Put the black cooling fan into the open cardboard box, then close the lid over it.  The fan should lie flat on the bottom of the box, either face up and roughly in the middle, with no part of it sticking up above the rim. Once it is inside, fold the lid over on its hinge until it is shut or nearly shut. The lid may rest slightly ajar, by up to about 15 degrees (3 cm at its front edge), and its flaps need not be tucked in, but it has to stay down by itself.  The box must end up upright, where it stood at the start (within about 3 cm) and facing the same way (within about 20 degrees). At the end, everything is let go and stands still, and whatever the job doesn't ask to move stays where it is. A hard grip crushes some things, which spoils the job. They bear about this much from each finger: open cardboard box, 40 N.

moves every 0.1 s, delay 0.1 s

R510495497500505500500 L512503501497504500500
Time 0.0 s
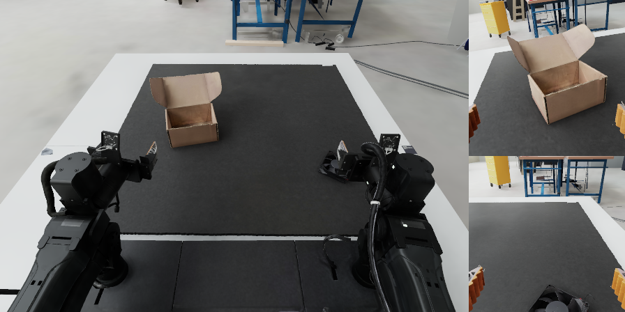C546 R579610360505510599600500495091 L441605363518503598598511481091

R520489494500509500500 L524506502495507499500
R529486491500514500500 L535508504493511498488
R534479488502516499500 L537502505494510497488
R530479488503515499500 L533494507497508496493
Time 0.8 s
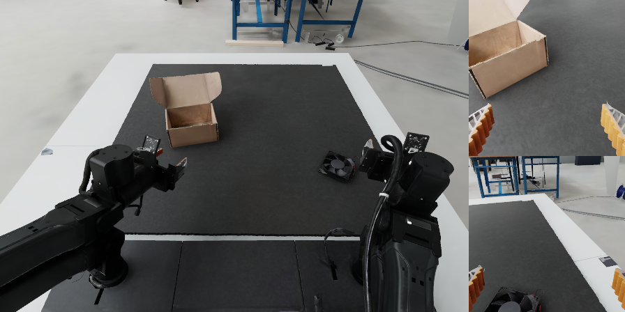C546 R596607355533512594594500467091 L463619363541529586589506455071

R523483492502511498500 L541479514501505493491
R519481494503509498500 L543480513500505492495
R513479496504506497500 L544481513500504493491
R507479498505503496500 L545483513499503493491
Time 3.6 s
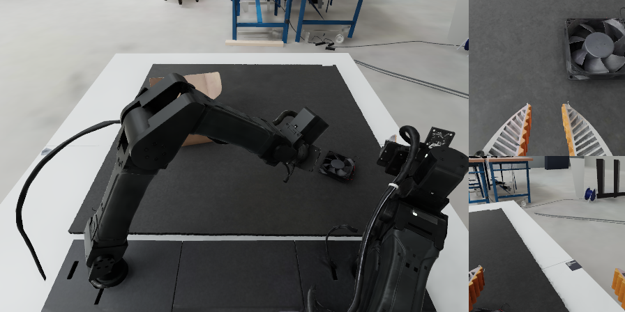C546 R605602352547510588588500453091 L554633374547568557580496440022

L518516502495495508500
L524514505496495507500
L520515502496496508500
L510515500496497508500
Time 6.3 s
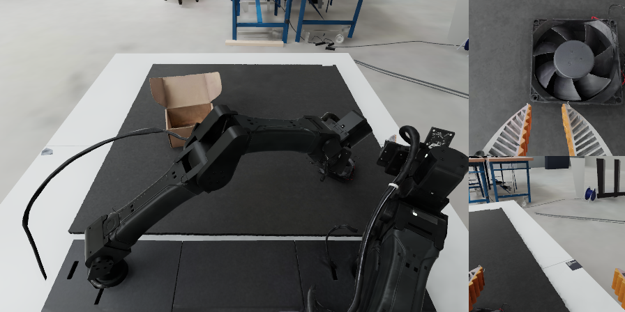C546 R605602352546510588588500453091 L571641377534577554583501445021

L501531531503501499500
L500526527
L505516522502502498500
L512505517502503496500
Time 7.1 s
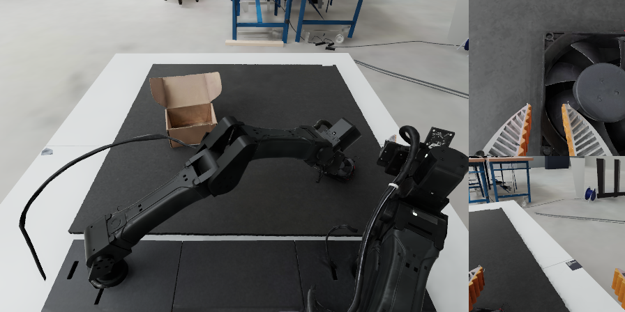C546 R605602352546510588588500453091 L574652387535575557584502446021

L502510509
L500511507498502502500
L500511507498502502500
L501512508498502502500
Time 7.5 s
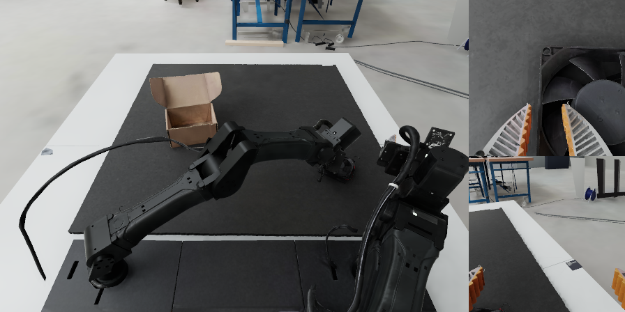C546 R605602352546510588588500453091 L576653389536573558584501446021

L498512506498502502500
L496511504498503503500
L494512503497503503500
L494512503497502503480
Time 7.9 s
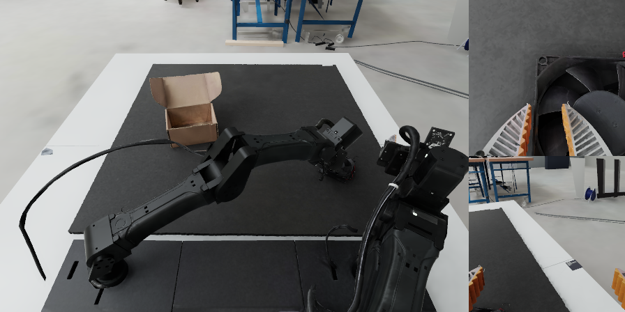C546 R605602352546510588588500453091 L577653390537573558584501446021

L494512502497502503480
L494512503498502503493
L494513503498502503500
L494512503498502503500
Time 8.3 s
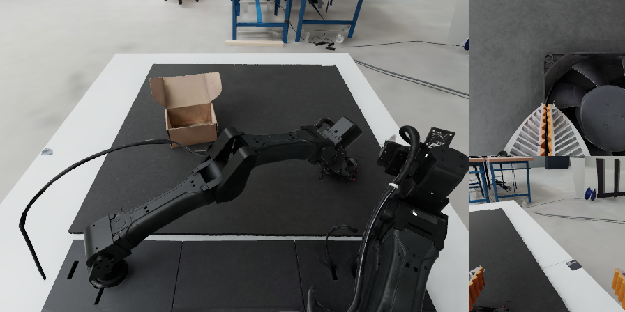C546 R605602352546510588588500453091 L577653390537573557584500445003

L494512503498501503500
L494511502498501503499
L494511502
L495511501
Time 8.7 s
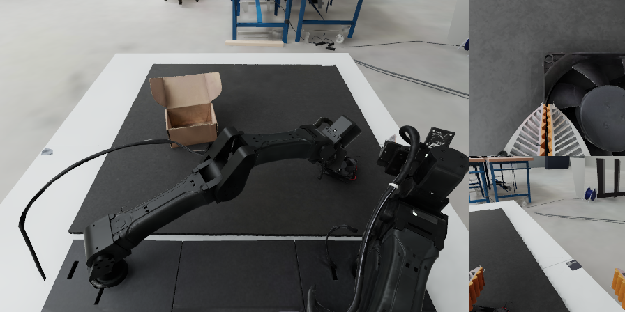C546 R605602352546510588588500453091 L577653390538574556583500444003

L495511501
L495511501
L495511500
L495511500
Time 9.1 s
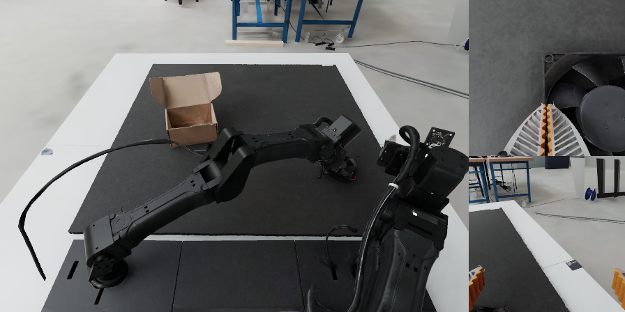C546 R605602352546510588588500453091 L577653390538574556582500443003

L495511500
L495511500
L495511500
L495510500
L495510500
L495510500
L497505501499499502514
L499499501499499502506
L498497499499499502507
L498496495
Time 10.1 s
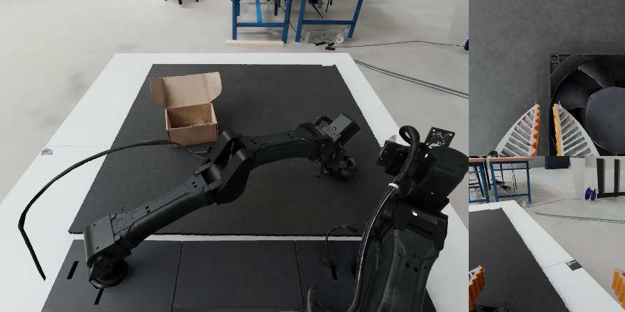C546 R605602352546510588588500453091 L577653391537574556583501444009

L494497492500499501508
L494498490499500501505
L496496491
L497495491
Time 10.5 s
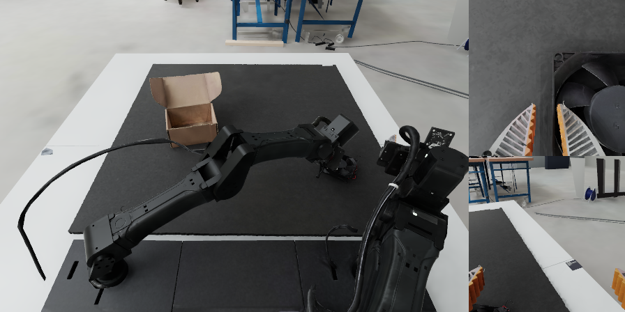C546 R605602352546510588588500453091 L576653392538573557583500444016

L497495491
L497495491
L497495491
L497495491
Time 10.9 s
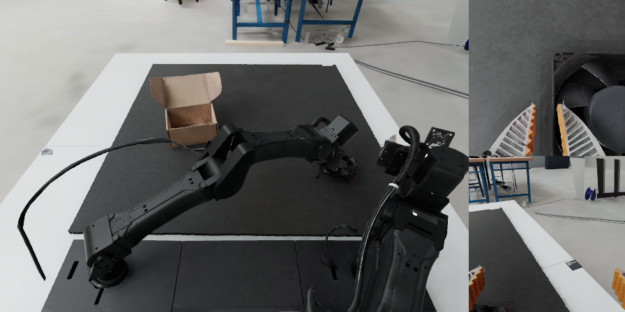C546 R605602352546510588588500453091 L576653392538573557583500444016

L497495491
L497495492
L498494493
L498493494
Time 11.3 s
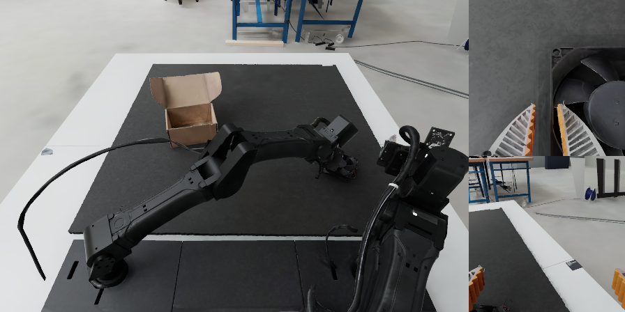C546 R605602352546510588588500453091 L576654391538574556583500444016

L499493494
L501491497
L502491499
L503492501502499498500
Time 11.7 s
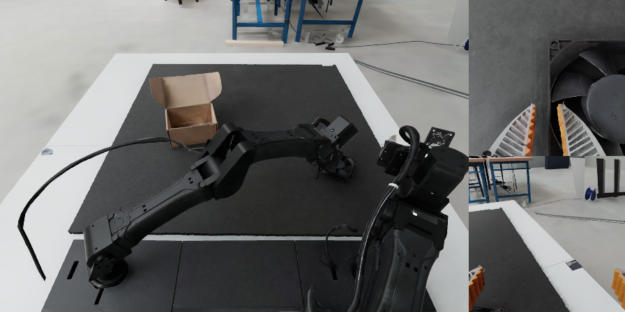C546 R605602352546510588588500453091 L574654390535576554583502444016

L504492502502499497500
L504492503503499497500
L505492503502500497500
L505492504502500497500
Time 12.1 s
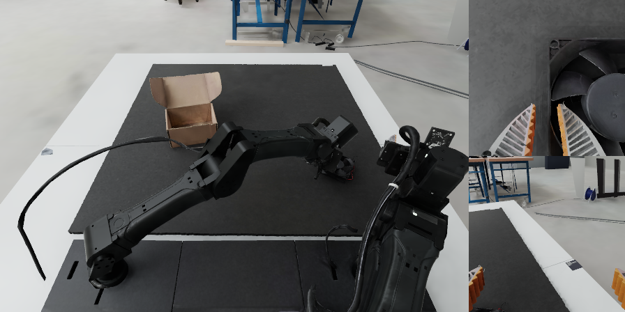C546 R605602352546510588588500453091 L573654389534577554583502444016

L505493503502500497500
L505493503502500497500
L504496503502500498500
L504499503502500498500
L503502503
L503504502
L502507502
L502507501
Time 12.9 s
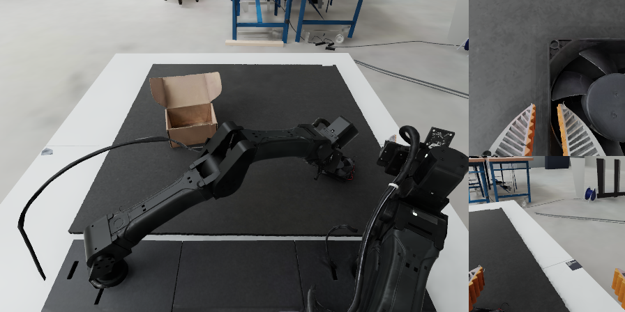C546 R605602352546510588588500453091 L573654389534576555583503445016

L502507501
L503507500500501498485
L503507500500501498485
L501507500500501499495
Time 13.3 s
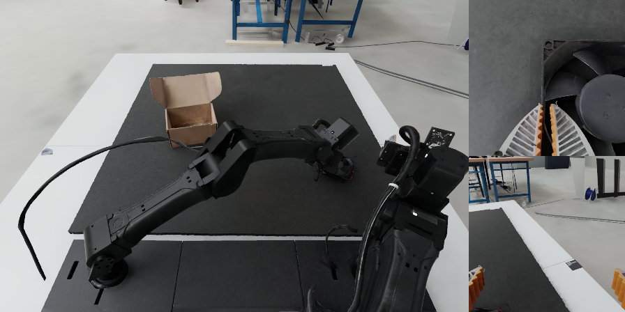C546 R605602352546510588588500453091 L574654389535575556583503445006

L501507500499501499495
L502507500499501499495
L502507500
L502506500
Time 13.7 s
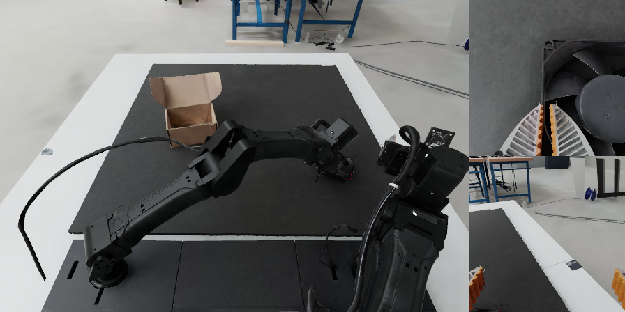C546 R605602352546510588588500453091 L574654389535575556583502445006

L501506500
L501506501
L501506501
L501506501
L501505501
L501505501
L501505501
L501505501
L501505501
L501505501
L501505501
L500495501
L499484501
L496473500
L493462499
L493463499
L494463499
L498464499
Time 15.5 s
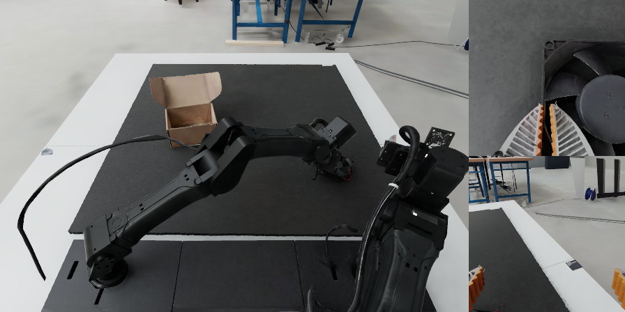C546 R605602352546510588588500453091 L573654389536576554583501444006

L499464500
L499464500
L499464500
L500465501503499498496
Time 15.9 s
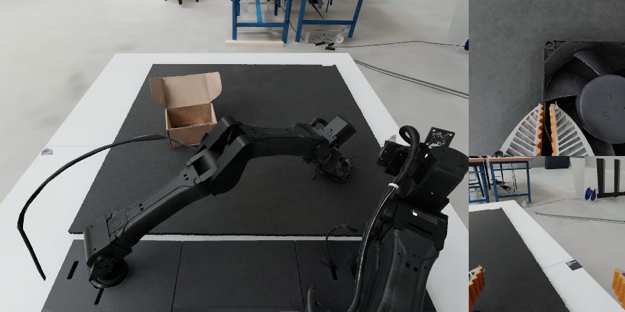C546 R605602352546510588588500453091 L572654388534578553583502444006

L504467503504499496496
L506473504504499496496
L505485503503499497496
L504496502
